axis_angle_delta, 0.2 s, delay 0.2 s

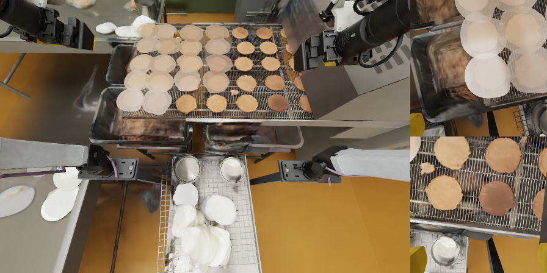R 242 -269 640, 42 6 -91, 15 -99 1, 79. L 288 365 656, 43 -8 -90, -17 -99 1, 90. Camera -78 11 926, 36 1 -93, 1 -100 0

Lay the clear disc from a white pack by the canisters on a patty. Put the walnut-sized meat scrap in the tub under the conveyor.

right position: -7.0 8.1 -7.3; rotation: -0.01 -0.01 1.00 10.4; gripper: 5.5
left position: 1.5 -11.9 -5.0; rotation: -0.01 -0.03 -1.00 22.7; gripper: 8.2
